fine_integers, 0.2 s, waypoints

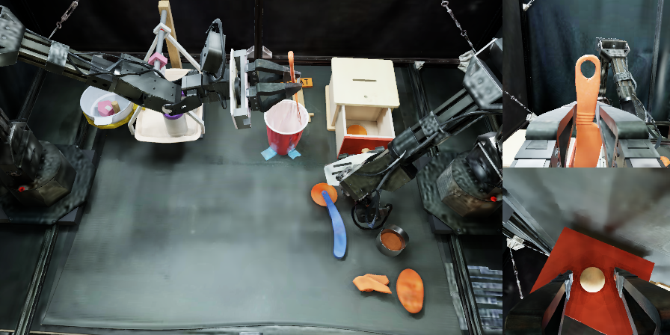R 77 -252 55, 69 -33 -64, 5 91 -42, 42. L 48 -64 320, 4 -98 19, -100 -4 1, 19. Camera -427 -3 812, 52 1 -85, 3 -100 0
7669,-25249,5465,-1506,23175,-5288,4166,4758,-6435,32030,10949,-10410,13238,1885

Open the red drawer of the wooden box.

6644,-24754,6456,-1511,23189,-5275,4184,4778,-6461,32027,10955,-10418,13253,0
